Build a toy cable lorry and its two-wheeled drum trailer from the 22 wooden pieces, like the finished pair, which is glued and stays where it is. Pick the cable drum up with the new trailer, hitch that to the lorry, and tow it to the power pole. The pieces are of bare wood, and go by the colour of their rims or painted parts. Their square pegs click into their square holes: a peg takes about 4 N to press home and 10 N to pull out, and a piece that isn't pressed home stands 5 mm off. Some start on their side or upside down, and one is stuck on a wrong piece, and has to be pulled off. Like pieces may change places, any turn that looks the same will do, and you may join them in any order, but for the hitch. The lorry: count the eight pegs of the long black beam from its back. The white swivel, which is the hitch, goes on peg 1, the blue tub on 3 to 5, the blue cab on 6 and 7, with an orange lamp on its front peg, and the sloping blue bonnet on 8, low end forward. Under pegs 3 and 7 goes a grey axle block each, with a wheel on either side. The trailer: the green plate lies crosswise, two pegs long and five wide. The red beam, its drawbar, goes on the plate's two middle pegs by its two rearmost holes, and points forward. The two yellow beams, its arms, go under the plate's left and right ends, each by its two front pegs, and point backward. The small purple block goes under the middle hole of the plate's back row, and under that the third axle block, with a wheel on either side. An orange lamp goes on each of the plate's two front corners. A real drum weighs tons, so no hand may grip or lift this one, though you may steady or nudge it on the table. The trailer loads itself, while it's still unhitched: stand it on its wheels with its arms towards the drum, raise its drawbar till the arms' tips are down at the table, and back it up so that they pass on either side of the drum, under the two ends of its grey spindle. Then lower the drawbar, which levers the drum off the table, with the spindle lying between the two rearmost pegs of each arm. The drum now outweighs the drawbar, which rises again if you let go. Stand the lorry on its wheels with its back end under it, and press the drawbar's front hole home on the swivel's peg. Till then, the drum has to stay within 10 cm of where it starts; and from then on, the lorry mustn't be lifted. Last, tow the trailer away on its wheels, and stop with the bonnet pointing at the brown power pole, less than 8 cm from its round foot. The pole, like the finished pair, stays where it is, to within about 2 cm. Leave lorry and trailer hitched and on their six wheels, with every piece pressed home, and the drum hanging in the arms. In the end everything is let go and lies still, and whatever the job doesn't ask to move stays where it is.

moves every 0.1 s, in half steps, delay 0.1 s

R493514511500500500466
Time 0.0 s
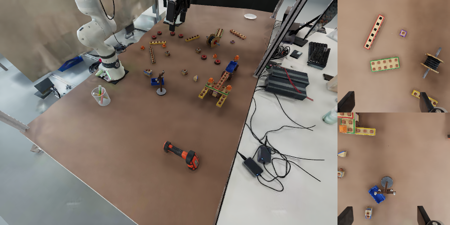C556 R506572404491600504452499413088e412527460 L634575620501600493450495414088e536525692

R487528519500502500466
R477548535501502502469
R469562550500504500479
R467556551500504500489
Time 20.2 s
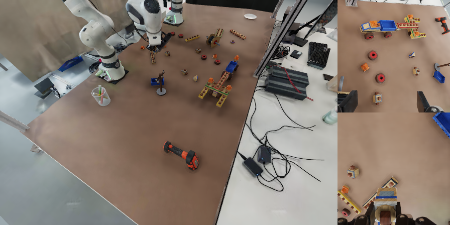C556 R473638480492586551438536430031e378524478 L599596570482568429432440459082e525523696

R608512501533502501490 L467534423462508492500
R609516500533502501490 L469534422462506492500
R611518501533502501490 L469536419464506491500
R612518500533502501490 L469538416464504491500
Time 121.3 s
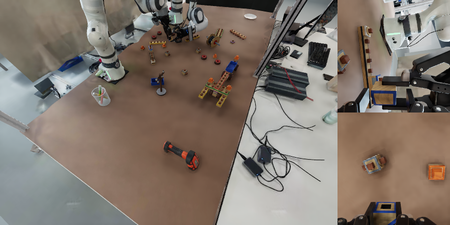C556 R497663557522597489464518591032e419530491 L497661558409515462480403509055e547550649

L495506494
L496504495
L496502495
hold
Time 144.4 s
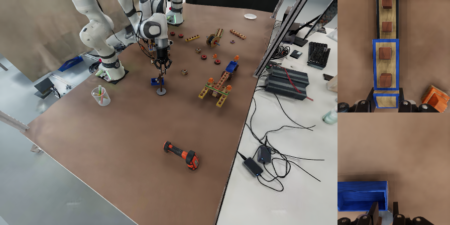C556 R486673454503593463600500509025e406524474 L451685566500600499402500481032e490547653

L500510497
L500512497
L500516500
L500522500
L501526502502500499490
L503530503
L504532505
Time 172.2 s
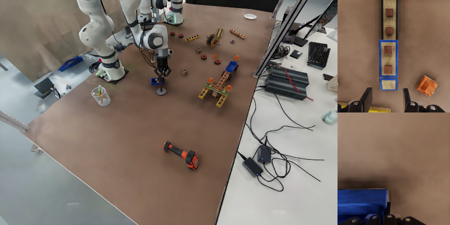C556 R486686448503593463600500508005e419529467 L452672566500600498402499481046e495541657

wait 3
R502484506
R506468510
R518464537500494500495
R527462561498490501495
R523470562498490504495
R525474568497490505495
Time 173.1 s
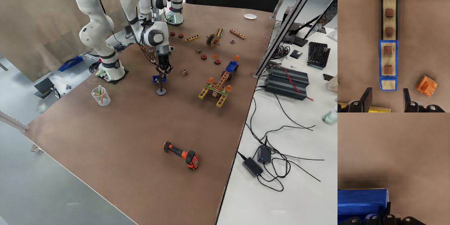C556 R489682454506593464599498511005e417528469 L452672566500600498402499481046e495541657

R529476569497488505495
R534476575497488505495
R526480556498490504495
R526480559498490507495
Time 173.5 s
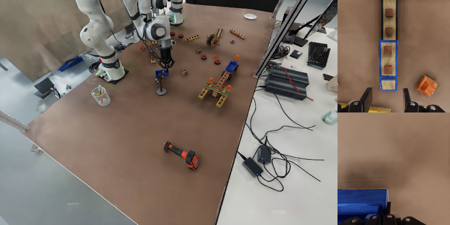C556 R494679465508593464599498517005e416527473 L452672566500600498402499481046e495541657

R526482556498490507495
R526482556498492507495
R521488547498494507495
R514508533498496507495
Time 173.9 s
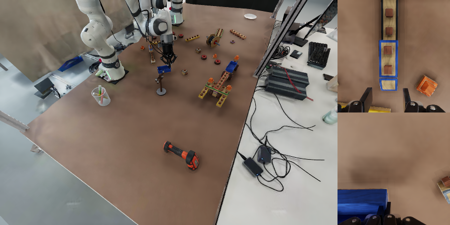C556 R498675474511593464598497521005e416527475 L452672566500600498402499481046e495541657

R507524520498496507495
R503536513499498508495
R505540509498500507495
R508534509
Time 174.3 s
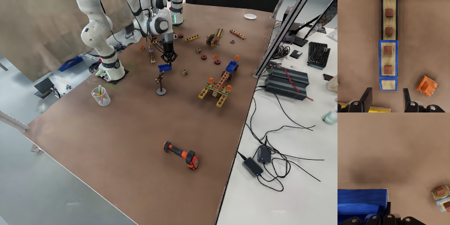C556 R499677478510593464597498524005e418528476 L452672566500600498402499481046e495541657

R508532506
R508530504
R507530502
R506530501
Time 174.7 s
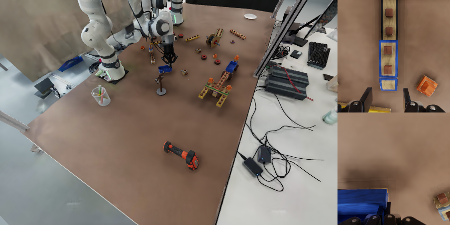C556 R499680479510593464597499525005e422529475 L452672566500600498402499481046e495541657

R506526501
R507520499
R507516499
R508512501
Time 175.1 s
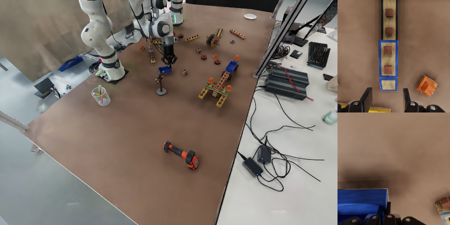C556 R499682479509593464597500525005e424530475 L452672566500600498402499481046e495541657

R507510499
R506510501
R504510499
R503508500
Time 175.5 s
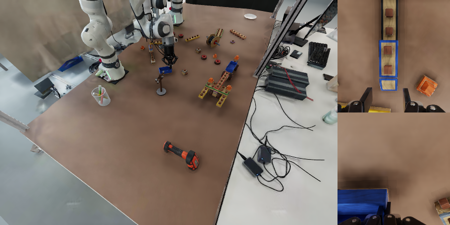C556 R500683479509593464597500524005e425531474 L452672566500600498402499481046e495541657

R502504499
hold
hold
R499496498
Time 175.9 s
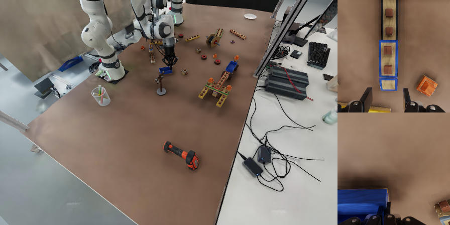C556 R500684479508593464597500523005e426532474 L452672566500600498402499481046e495541657

R499496498
hold
hold
hold
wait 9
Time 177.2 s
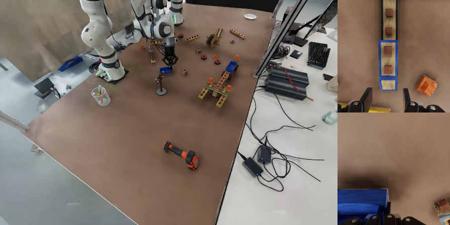C556 R500683479508593463597500523005e426532474 L452672566500600498402499481046e495541657

R497500500
R496502501
R496502501
R496504501
R494506499
R496508501
R497510500
R498510501
R498512501
